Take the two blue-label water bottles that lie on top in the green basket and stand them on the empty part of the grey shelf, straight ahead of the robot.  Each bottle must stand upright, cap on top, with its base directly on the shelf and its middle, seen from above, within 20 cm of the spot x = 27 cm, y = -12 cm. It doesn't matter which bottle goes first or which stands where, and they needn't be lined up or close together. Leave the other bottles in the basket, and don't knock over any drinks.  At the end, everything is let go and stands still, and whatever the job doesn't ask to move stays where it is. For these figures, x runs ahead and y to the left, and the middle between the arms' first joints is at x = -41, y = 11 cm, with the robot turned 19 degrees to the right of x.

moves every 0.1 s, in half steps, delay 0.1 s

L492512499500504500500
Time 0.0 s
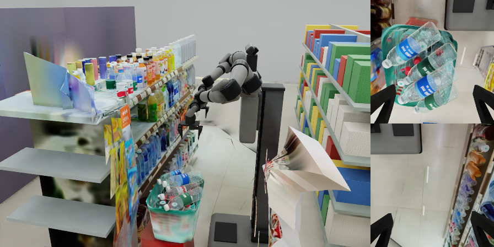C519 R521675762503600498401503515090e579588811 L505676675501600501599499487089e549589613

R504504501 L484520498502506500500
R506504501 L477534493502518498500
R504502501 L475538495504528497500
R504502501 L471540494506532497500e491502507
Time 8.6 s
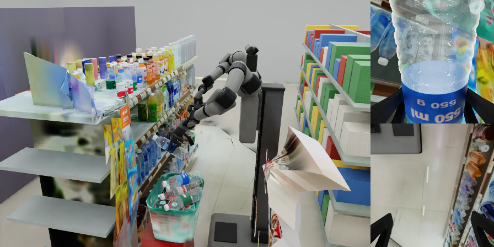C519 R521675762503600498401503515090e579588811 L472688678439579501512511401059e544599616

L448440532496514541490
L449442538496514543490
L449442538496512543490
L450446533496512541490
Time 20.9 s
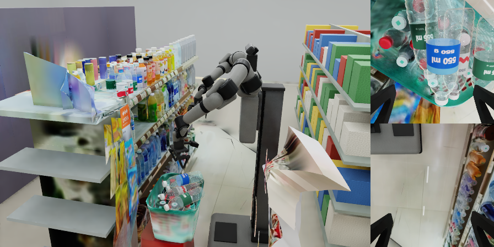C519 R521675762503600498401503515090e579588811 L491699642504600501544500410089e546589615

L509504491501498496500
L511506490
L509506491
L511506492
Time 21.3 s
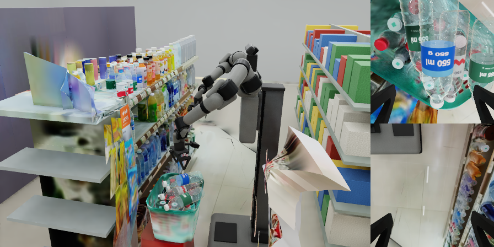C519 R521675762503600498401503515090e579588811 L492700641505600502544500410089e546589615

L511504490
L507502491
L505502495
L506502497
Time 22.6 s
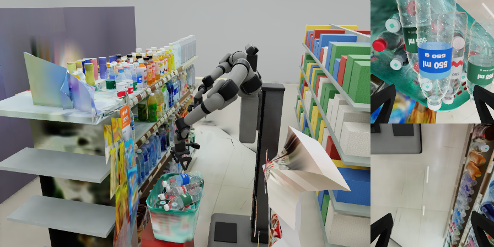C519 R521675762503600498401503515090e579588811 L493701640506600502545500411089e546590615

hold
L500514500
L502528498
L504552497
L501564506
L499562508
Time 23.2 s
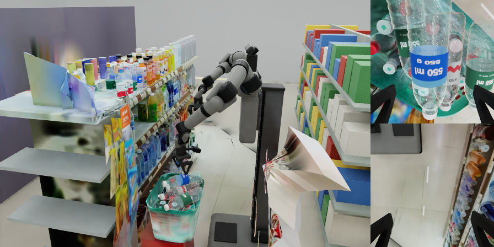C519 R521675762503600498401503515090e579588811 L495709638506600502545499411089e545594616

L499550506
L495538505
L495530505
L495524507
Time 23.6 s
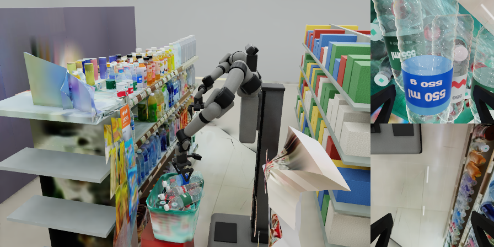C519 R521675762503600498401503515090e579588811 L496718638507600502545499411089e542600617

L493520505
L492516503
L492510503
L492508503
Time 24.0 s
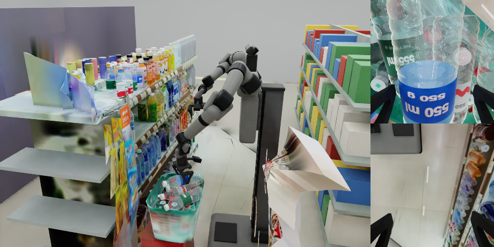C519 R521675762503600498401503515090e579588811 L496721639507600502545499410089e542603618

L492508503
L492510503
L492512503
L492510503
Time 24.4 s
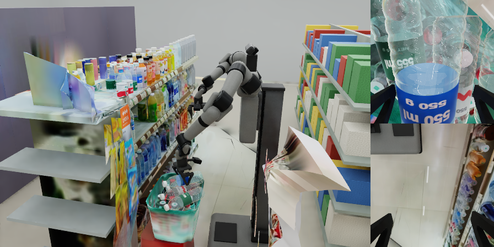C519 R521675762503600498401503515090e579588811 L496723639507600502545499411089e541604618

L493506505
L492502503
L492500501
L492498501
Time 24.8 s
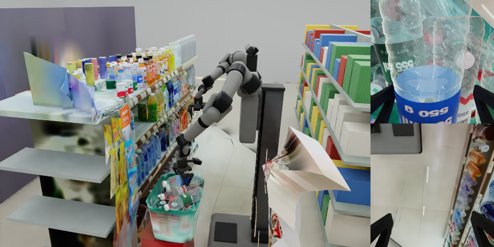C519 R521675762503600498401503515090e579588811 L496724639507600502545499411089e541605619

L492498501
L492498501
L492498501
L492498501
L494498503
L496500503
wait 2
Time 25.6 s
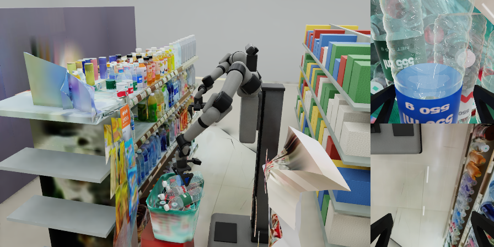C519 R521675762503600498401503515090e579588811 L495724639506600502545499411089e541605619

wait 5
L500500500498500502460
L500500500498500502460
L502500500500502500460
L506500497500502498460
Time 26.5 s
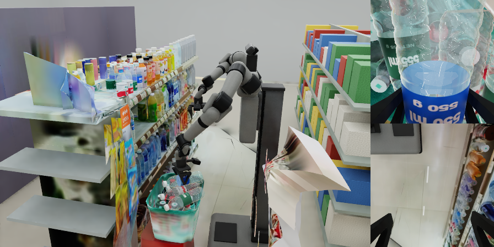C519 R521675762503600498401503515090e579588811 L494724640504600502545500411060e541605619

L506500497500502498460
L506500497500500498460
L506486497
L508470497
L504430501
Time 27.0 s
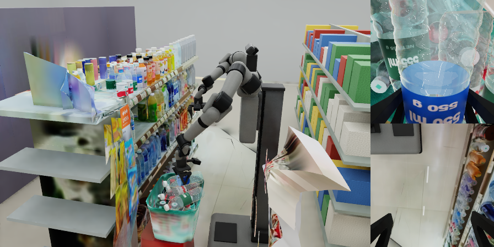C519 R521675762503600498401503515090e579588811 L496723640506600502545499411060e542602618

L492394499499502504490
L475376508499508518490
L472380514496510529490
L474398532495512535490
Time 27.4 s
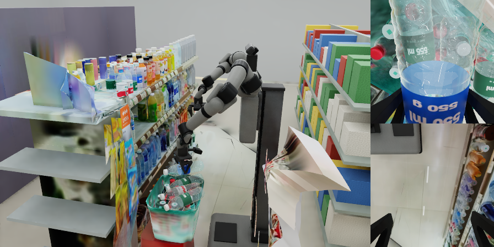C519 R521675762503600498401503515090e579588811 L494703643497600502541503409060e548590615

L471410540495514537490
L465424555495516539490
L458430562495516539490
L463446568497514535490
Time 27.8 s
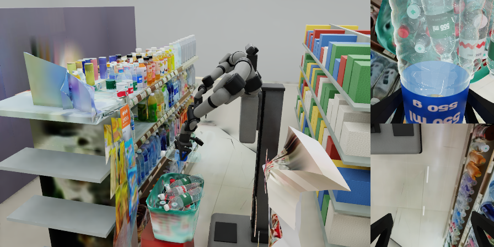C519 R521675762503600498401503515090e579588811 L489690654472596500530509405060e553582613

L465458566497514533490
L473472550495510525490
L472472559497510525490
L467470565498512529490
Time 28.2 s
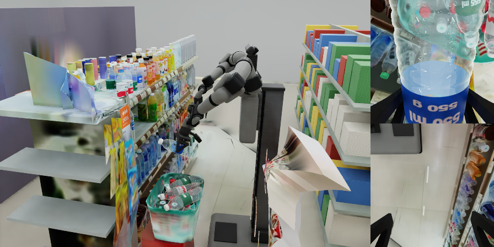C519 R521675762503600498401503515090e579588811 L484685664455590500521511403060e552582614

L470470559497512525490
L474472562497512525490
L471472565496512529490
L472472561500512526490
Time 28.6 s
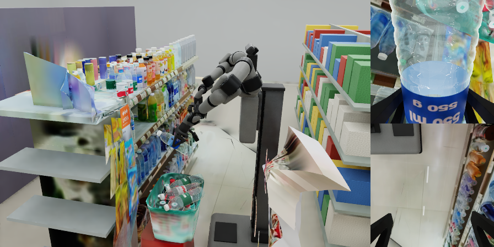C519 R521675762503600498401503515090e579588811 L478681675440580502512511401060e548585616

L475472566499512524490
L473472566498512527490
L474474560497510525490
L472474561498512527490
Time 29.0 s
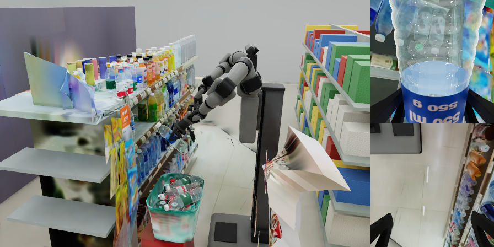C519 R521675762503600498401503515090e579588811 L474677687428570507502511401060e543589620

L468472561496512529490
L471474555498510527490
L473470562500510526490
L471470565498512529490
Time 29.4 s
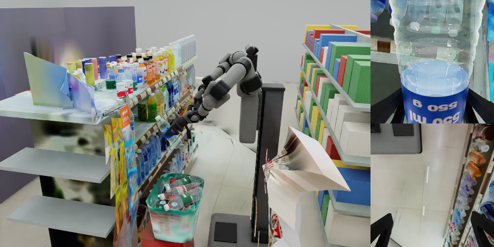C519 R521675762503600498401503515090e579588811 L469673698418557511493508401060e537594625

L472472559499510524490
L474470560500510526490
L469468565498510531490
L474472556500510526490
